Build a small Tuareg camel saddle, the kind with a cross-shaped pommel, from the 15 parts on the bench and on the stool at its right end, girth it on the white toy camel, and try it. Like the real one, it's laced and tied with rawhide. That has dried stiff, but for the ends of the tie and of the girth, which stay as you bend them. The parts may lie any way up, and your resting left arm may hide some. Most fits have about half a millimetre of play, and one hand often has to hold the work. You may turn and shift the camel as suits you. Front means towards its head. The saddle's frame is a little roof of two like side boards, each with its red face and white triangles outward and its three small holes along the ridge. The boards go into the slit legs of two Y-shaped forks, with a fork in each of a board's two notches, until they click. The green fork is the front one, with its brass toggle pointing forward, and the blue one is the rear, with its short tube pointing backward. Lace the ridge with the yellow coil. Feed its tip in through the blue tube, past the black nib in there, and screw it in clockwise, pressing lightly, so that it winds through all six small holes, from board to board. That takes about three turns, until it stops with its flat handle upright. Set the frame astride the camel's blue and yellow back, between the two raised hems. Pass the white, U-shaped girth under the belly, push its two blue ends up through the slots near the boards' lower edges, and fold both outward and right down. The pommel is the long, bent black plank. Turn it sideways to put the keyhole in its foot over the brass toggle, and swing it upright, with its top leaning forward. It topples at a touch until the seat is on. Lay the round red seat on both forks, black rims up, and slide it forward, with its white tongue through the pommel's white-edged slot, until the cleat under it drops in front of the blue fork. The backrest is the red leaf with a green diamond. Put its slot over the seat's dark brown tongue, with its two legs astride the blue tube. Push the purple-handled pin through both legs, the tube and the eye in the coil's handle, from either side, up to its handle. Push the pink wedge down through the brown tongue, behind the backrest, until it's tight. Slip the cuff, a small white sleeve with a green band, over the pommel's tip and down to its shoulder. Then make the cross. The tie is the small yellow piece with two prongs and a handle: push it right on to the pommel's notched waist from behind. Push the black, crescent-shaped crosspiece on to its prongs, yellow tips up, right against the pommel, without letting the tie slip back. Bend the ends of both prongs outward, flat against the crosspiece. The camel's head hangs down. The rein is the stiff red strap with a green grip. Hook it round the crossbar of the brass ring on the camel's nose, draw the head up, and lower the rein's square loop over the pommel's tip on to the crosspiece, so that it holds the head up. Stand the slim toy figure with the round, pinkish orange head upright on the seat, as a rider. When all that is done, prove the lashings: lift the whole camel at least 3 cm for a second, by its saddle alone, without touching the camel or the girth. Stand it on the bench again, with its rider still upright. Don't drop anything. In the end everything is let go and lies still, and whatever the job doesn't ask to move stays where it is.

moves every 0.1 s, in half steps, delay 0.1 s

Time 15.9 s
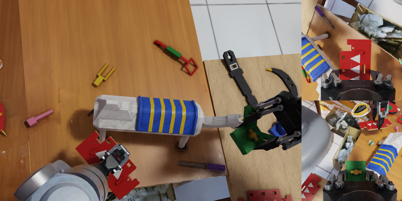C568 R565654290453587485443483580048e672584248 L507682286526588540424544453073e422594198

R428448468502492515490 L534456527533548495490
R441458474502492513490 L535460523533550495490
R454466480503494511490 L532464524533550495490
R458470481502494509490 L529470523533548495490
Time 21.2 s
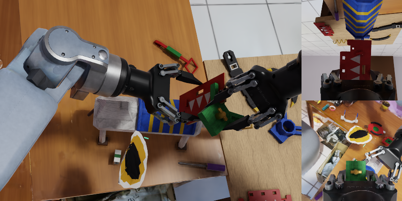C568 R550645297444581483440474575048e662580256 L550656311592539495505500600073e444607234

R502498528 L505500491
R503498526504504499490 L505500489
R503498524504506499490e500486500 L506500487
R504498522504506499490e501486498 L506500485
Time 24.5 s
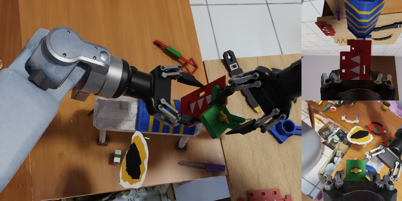C568 R553641298444581483440474576060e665577254 L550656309592539494507500600073e444607234

R561472539506504508506
R578520527505504512505
R585554517504502514500
R591582508503500509500
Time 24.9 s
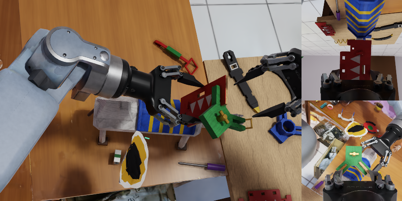C568 R567642304437577488444466575066e672578248 L550656309592539494507500600073e444607234

R587582509504498507500
R586584511504496501500
R586588513506498493500
R580588513508496486500e510532486
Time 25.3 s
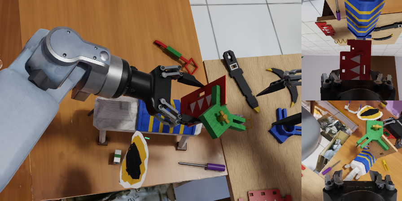C568 R584659307437577489442462572066e678585242 L550656309592539494507500600073e444607234

R578590512508494481500e505532491
R571588513507496475500
R573590515509498469500
R567592512509500463500
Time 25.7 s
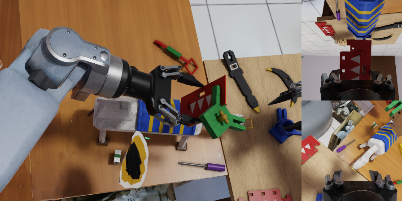C568 R599677310452587493433468567066e678589241 L550656309592539494507500600073e444607234

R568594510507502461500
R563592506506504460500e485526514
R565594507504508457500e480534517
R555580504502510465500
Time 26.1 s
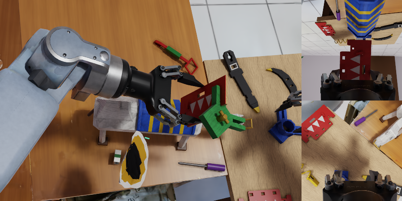C568 R615697313481598499429486569066e675592243 L550656309592539494507500600073e444607234

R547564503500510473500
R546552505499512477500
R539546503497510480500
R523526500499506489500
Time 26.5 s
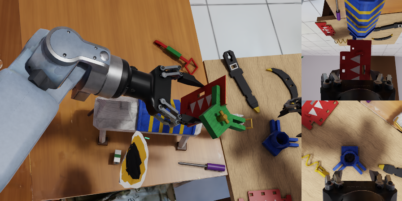C568 R623707314497600500432498573066e672596247 L550656309592539494507500600073e444607234

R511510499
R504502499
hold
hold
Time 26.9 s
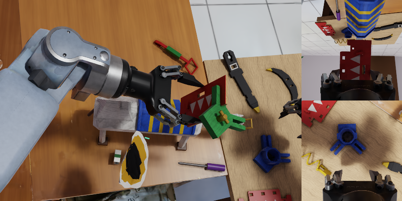C568 R624709314499600500433499574066e671597247 L550656309592539494507500600073e444607234

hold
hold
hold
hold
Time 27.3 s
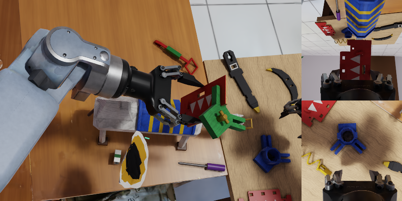C568 R624709314499600500433499574066e672596247 L550656309592539494507500600073e444607234

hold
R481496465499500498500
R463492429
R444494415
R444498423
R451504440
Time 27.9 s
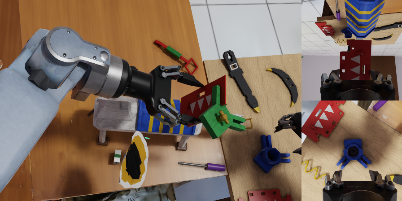C568 R617708302500600500434500575066e674596245 L550656309592539494507500600073e444607234

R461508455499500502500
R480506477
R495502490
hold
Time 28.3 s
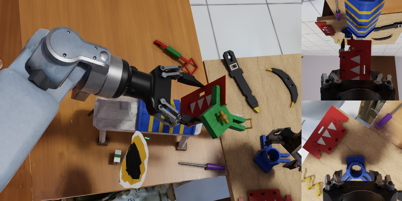C568 R611709295499600499434500575066e674597244 L550656309592539494507500600073e444607234

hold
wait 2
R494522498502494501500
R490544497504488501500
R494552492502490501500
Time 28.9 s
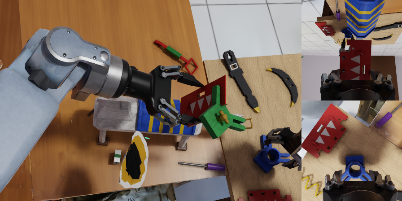C568 R610713295499600502431498572066e674598244 L550656309592539494507500600073e444607234

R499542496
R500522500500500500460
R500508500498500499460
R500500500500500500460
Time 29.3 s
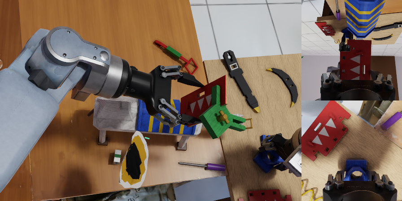C568 R610718294499600502430498571050e673600244 L550656309592539494507500600073e444607234

R498500499500500500460
R498500499500500500460
R500500500500500500460
R500488500
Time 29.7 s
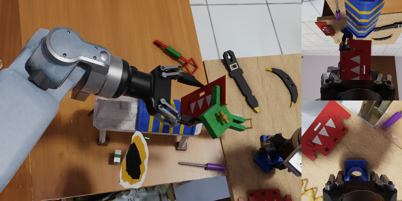C568 R610718294499600502430498571050e673600244 L550656309592539494507500600073e444607234

R500474500
R498446501
R496426505
R494448507e512492489
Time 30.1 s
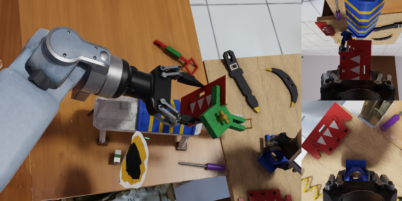C568 R611709294499600501430499571050e674598243 L550656309592539494507500600073e444607234

R496480505e504504493
hold
hold
hold
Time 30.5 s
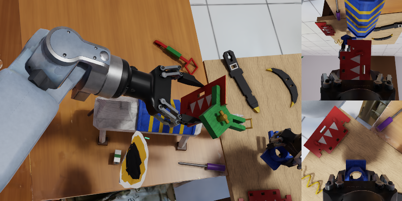C568 R610707294499600502430498571050e678596240 L550656309592539494507500600073e444607234

hold
R471458493507496519490 L491462522486488485490
R443420489516492536490 L484422545469474470490
R433400487521492544490 L472418554465466465490
R429400479521492544490 L469428547463466462490
R433400478521496542490 L466448530463468462490
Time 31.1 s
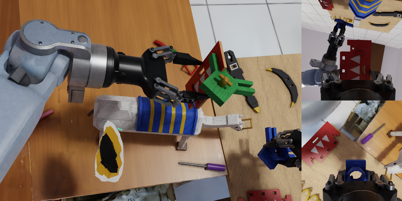C568 R600693293475596512431473567050e685593230 L547641318598518505491521597073e442609231

R432400478519498541490e538496420 L467460519466470461490
R430402477519500541490e532498426 L463484499466470459490
R429404479519502541490 L460504486466470459490
R427408478520500539490 L458538465464472458490
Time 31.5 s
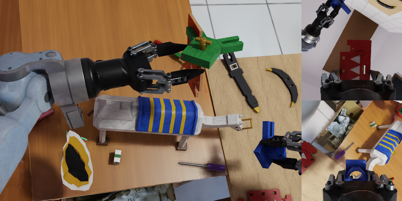C568 R584670289445579527445441560050e693591214 L538633322595490530479552583073e437616218

R423410484522500540490 L460556451465474456490
R418416488519500541490 L466584438465476456490e494556415
R415422490517498541490 L470596433467478457490e505560420
R408430500517496542490 L482600434467478455490
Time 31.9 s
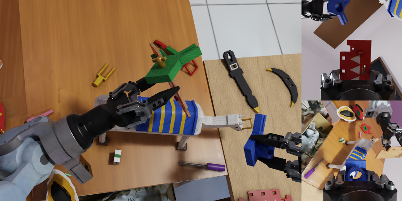C568 R567652288425555537466420549050e694591209 L530646312581471551486575564073e435626202

R403436505515494542490 L493600439467476455490
R409454511510490536490e479558544 L512580453468476453490
R418466516509490534490e472566546 L522562469469476451490
R437476523507494527490 L533526493474474448490
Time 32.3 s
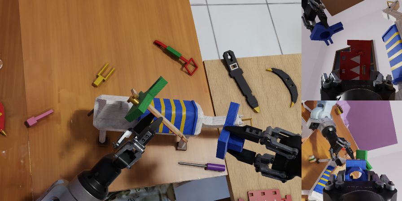C568 R548640290411527536488409540050e691598215 L530662304558462572504590544073e442639192

R449486516504494520490 L541508508474474448490e573580463
R473492513503496511490 L544488519478476454490e575572472
R492500506 L539478524483478459490
R501500504 L523482515492488479490
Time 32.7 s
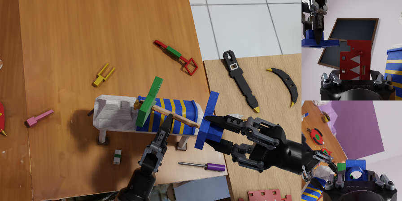C568 R542638292408519534495408538050e688604221 L537662308530461587527591532073e453651187

L512490503498498493490
hold
hold
hold
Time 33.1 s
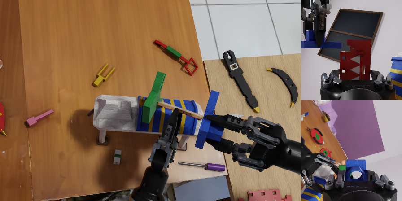C568 R542638292408519534495408538050e688604221 L539661309528461588529590531073e457654187

hold
R499502504500502500490
R500506508
R500508508500504500490
R499510510502504499490
R499508504
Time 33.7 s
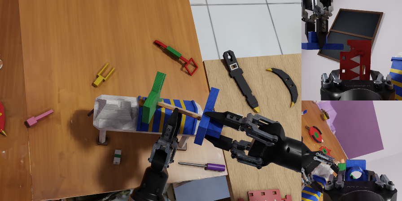C568 R541639294409519536496407537050e687605221 L539661309528461588529590531073e457654187

R500506500
R500506500
R500506500
R500506500
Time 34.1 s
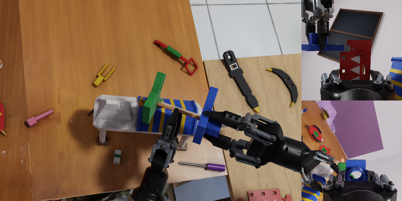C568 R541639294409519536495407536050e687605222 L539661308528461588529590531073e457654187

hold
hold
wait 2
R503506503
R505512506
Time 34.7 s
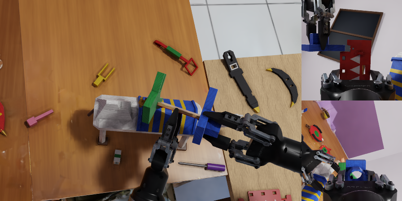C568 R541640294409519536495407537050e687605222 L539661308528461588529590531073e457654187

R507518506
R505518504
R507518506
R507518506
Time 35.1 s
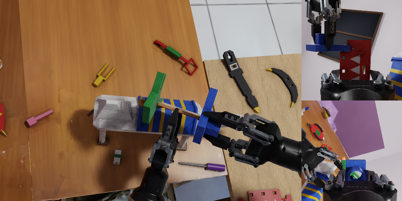C568 R542643295409519536495407537050e687606222 L539661308528461588529590531073e457654187

R506518508
R504518507
R504518507498502499490
R505518506
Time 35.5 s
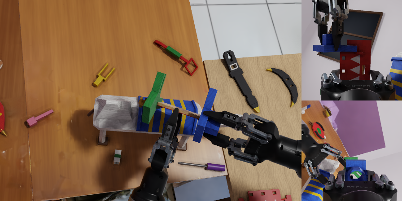C568 R543647297409519536495407537050e686607222 L539661308528461588529590531073e457654187

R505516506
R505518504496500499490
R505520506
R507524506
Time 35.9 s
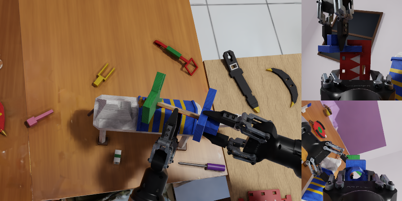C568 R544650298409520537495408538050e686608222 L539661308528461588529590531073e457654187

R507522504
R507522504497502497490
R509524505 L501496498
R511526505 L501494498
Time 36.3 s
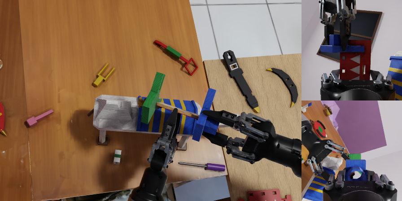C568 R544651298409519536496408538050e686608223 L538662309528462588529591530073e457654187

R510528507 L501494498
R512532508e498512493 L502492499
R514532508495502494490e500512494 L502492499
R514528508495502494490 L503490497
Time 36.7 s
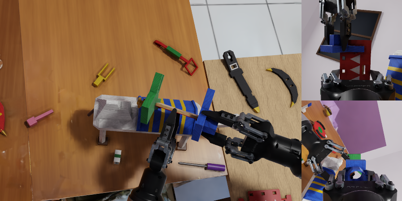C568 R544651298408518536497408538050e685609222 L538662309528462588528591530073e457654187

R514526508497504495490 L502488499
R515526506497504495490 L502488499
R515526506497504495490 L502488499
R514526508497504495490 L502488499
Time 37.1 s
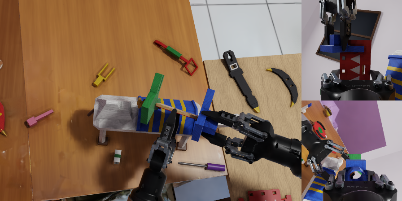C568 R544651298408518536497408539050e685610222 L538663309528462588528591530073e456654187

R514526508498502493490 L502488499
R514526508498502493490 L502490499
R514526508498504493490 L502490499
R514526508495504494490 L502490499
